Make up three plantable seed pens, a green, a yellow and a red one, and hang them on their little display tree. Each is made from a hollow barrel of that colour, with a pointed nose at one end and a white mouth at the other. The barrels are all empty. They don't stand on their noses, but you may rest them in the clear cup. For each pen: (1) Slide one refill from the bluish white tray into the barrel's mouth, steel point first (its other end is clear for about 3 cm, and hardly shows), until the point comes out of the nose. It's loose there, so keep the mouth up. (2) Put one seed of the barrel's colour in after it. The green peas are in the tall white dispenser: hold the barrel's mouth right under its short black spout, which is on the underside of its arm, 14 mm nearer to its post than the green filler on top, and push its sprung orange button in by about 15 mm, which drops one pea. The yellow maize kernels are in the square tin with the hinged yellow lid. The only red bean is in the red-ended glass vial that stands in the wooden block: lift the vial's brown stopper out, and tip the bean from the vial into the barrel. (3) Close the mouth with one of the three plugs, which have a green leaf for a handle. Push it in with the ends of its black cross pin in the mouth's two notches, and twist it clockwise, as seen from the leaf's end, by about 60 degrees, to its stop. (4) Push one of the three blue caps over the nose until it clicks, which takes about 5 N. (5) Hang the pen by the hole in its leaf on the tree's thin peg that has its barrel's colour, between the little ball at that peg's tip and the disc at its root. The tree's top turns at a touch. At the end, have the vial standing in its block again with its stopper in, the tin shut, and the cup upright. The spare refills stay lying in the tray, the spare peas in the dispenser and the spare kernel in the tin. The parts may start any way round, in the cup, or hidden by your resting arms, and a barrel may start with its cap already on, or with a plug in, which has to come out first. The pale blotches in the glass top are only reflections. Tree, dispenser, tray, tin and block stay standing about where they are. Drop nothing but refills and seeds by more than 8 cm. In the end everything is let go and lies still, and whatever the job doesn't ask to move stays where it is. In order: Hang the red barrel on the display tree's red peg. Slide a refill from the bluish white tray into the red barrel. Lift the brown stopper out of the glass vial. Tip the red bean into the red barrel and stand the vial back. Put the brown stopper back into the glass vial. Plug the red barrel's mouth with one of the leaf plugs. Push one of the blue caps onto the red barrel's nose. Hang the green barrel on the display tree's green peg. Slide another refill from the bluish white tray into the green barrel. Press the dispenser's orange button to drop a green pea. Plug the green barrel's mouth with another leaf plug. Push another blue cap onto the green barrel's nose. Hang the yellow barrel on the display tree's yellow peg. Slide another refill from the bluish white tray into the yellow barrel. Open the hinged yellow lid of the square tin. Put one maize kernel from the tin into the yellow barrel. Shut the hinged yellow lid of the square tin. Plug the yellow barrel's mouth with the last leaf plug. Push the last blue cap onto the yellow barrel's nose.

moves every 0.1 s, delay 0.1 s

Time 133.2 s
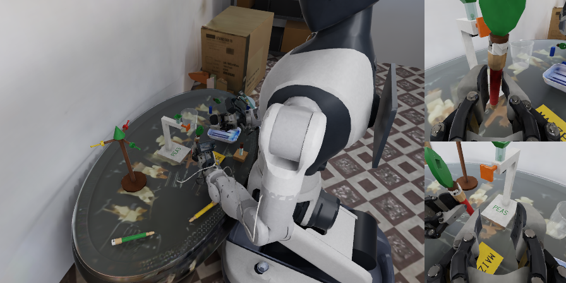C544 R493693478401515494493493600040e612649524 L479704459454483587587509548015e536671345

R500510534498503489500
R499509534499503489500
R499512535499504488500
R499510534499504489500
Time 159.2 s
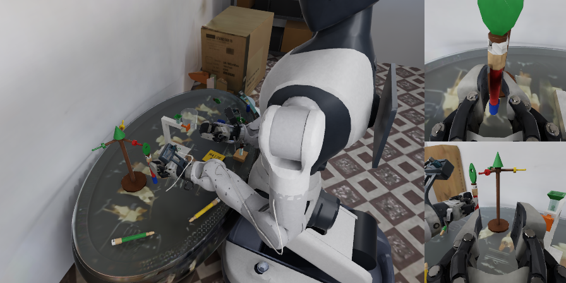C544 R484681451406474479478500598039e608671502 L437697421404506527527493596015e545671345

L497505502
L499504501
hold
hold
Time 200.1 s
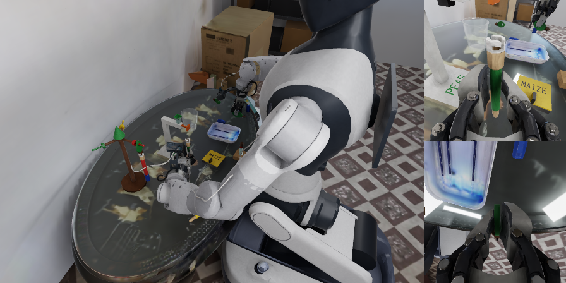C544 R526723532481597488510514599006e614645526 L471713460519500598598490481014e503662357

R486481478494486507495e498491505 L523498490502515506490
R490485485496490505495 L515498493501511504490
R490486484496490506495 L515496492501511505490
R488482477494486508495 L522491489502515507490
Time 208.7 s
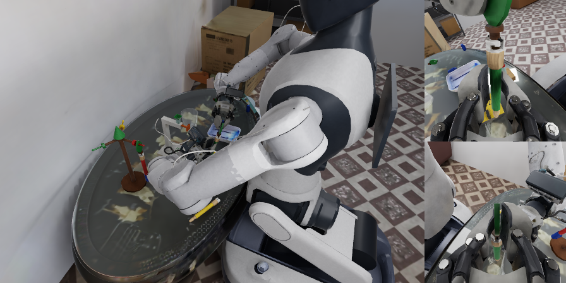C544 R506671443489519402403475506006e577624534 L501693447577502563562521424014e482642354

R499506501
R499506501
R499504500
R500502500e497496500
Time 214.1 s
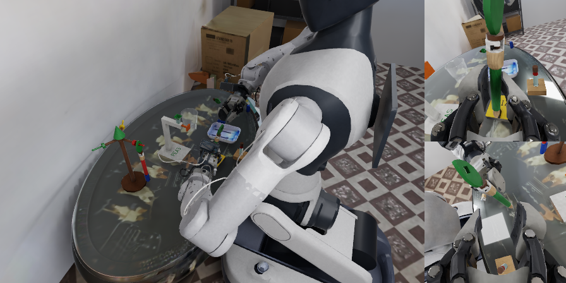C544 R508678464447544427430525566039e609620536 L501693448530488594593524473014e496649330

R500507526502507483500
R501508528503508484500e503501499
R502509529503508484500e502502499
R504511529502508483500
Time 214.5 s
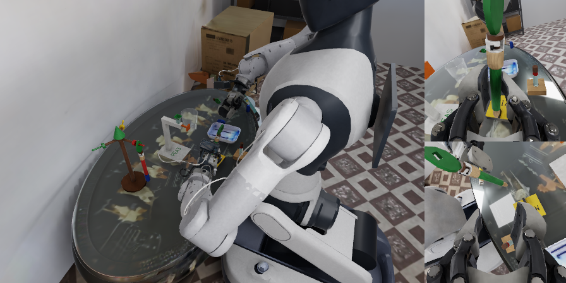C544 R509681473454559434445540573039e610619536 L501693448530488594593524473014e496649330

R505512531503509483500
R505512533504509484500
R506512534504510485500
R508513535504510486500
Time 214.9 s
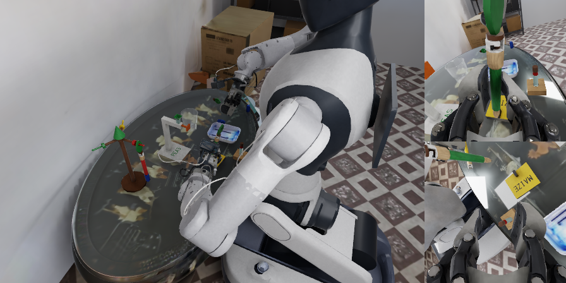C544 R513687485463572442466548581039e610619536 L501693448530488594593524473014e496649330

R509513535504510486500
R506509525503507491500
R506509524503507492500
R510512529503508489500
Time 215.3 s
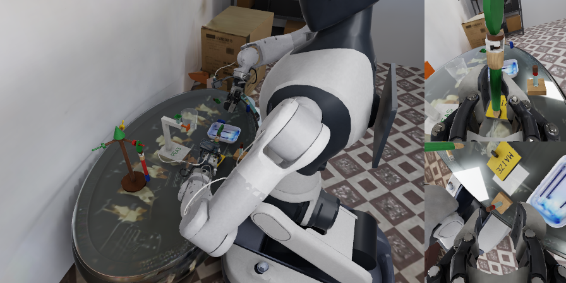C544 R516692496470581449484548586039e610618536 L501693448530488594593524473014e496649330

R508511527503508491500
R508511527504508492500
R511513530504508490500
R511513530504508491500
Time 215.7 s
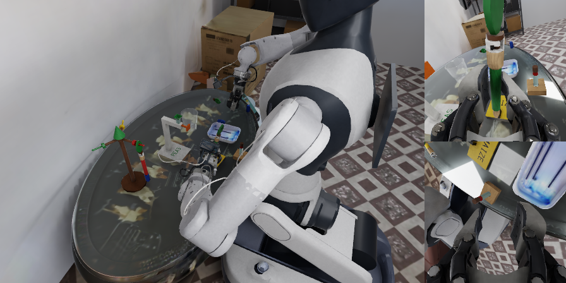C544 R521697509477587457502544590039e609618536 L501693448530488594593524473014e496649330

R510513529504508491500
R512513531504509491500
R512513532505509492500e500506499
R513514532505509492500e501506499
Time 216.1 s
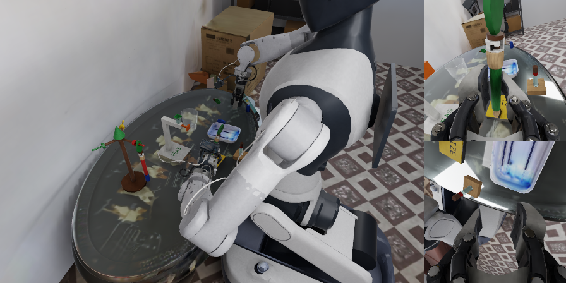C544 R525702519483592464516539591039e609618536 L501693448530488594593524473014e496649330

R514515531504509492500
R515515533505509492500
R508509520503505495500
R509510520503505495500
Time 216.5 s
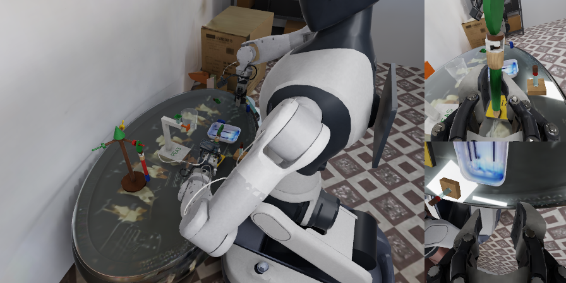C544 R530707531489595471530531590039e609620536 L501693448530488594593524473014e496649330

R512513526504507494500
R516516533505509492500
R511511521503506495500
R511511521503505496500
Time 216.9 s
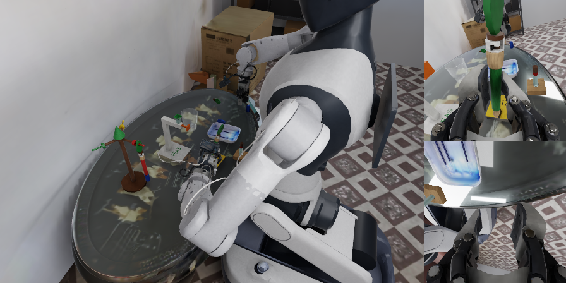C544 R534712540494597477540523588039e607620536 L501693448530488594593524473014e496649330

R513513527504507494500
R516516533506509493500
R511511521504505496500
R512511520503505496500
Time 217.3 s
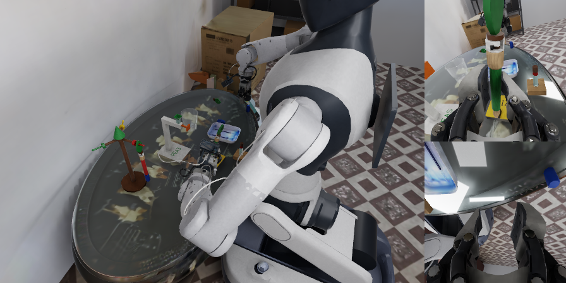C544 R539716550499599483550515585039e606621537 L501693448530488594593524473014e496649330

R513513526504506495500
R515514529505507495500
R511510522504506496500
R509511516503504497500
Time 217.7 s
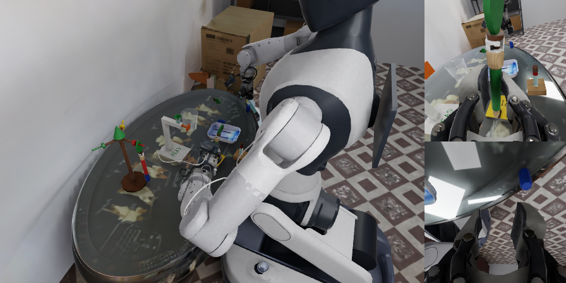C544 R543721559504599488557507582039e603622537 L501693448530488594593524473014e496649330

R506512513502503498500
R507512511502503498500
R505509509502502498500
R504508507
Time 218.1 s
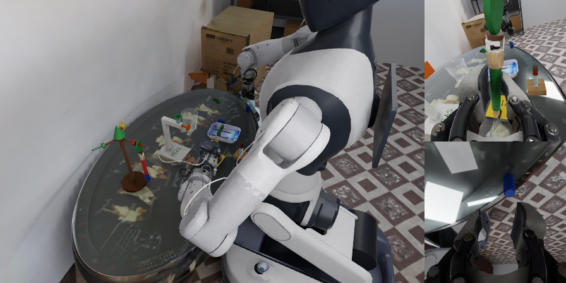C544 R546725564506599491561503579039e601624537 L501693448530488594593524473014e496649330

R503506506501501499500
R503506506501502499500
R503506505
R503506505501501499500
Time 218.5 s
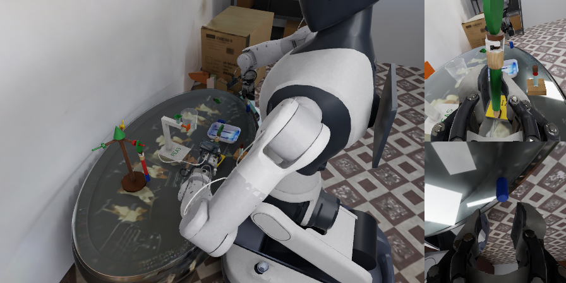C544 R547727567507599492562501578039e600625536 L501693448530488594593524473014e496649330

R503505504
R501503503
R501501502
hold
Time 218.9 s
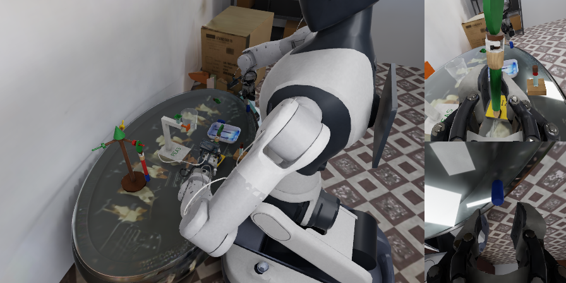C544 R548729568508599493563500578039e599625536 L501693448530488594593524473014e496649330

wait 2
R500509500
R500516500
R502518499
R502511500
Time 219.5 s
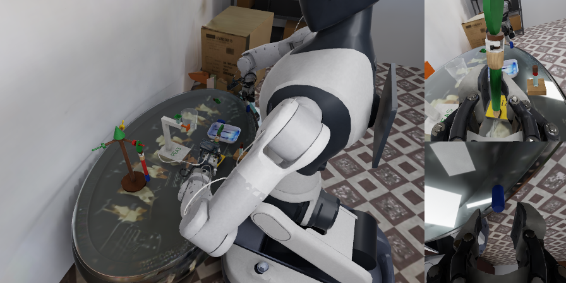C544 R547733568508599493563501578039e597627536 L501693448530488594593524473014e496649330

R502508500
R500508500
R500509499
R501508500
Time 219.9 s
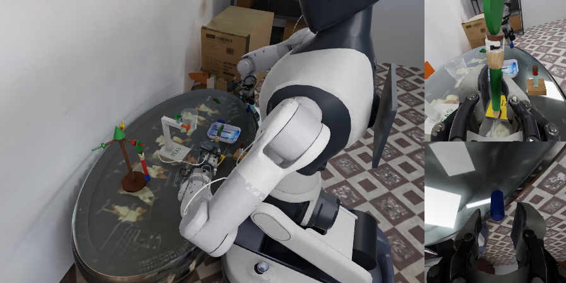C544 R548736568508599493563500578039e596628536 L501693448530488594593524473014e496649330

R501508500
R501508500
R500508499
R500505500500501499460
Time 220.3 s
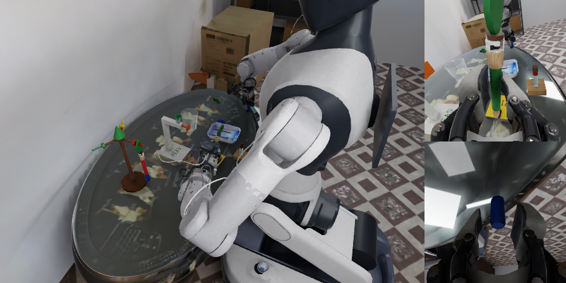C544 R548739568508599493563500578039e594630535 L501693448530488594593524473014e496649330

R501502500500501499460
R501500500500500500473
R501500500500500500481
R501500500500500500481
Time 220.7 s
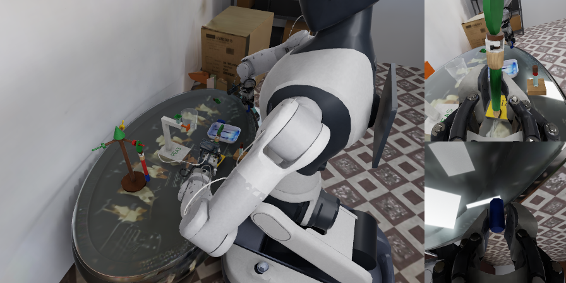C544 R548740568508599493563500578020e594630535 L501693448530488594593524473014e496649330

R500500500500500500481
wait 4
R499485497 L497501500499499494490
R497471494500499501490 L494502499498498488490
R494465494500499503490 L494502498498497488490
R488475483499497505490 L494501499498497489490
R483484473498496507490 L494502499498497488490
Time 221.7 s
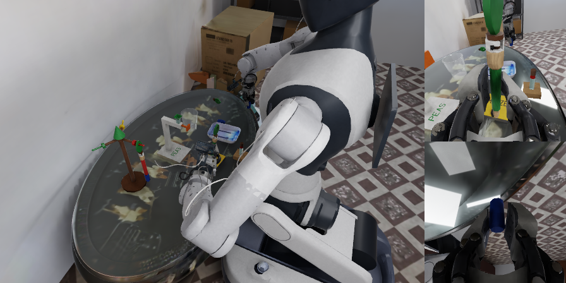C544 R547731565507599493562501578020e600626536 L499694447526486596596509475014e497650330

R481488466498495508490 L494502498498497488490
R488491478499497505490 L496502499498498493490
R488492477499497505490 L496502499499499493490
R485491473499496507490 L494501499499498490490
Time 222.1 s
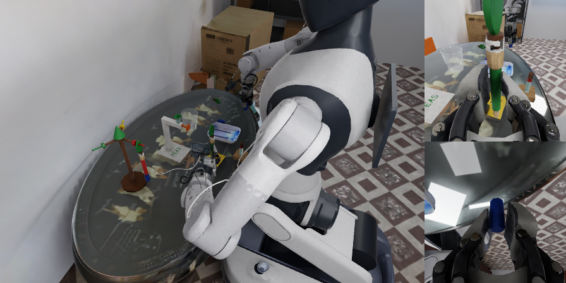C544 R542727554500600491558508581020e605623536 L497694447521485597597495478014e498650329

R482489466498495508490 L493502498498497489490
R487492477498497505490 L496501499499498492490
R488492477499496505490 L496501499499498492490
R486491473499496507490 L494502499499497490490
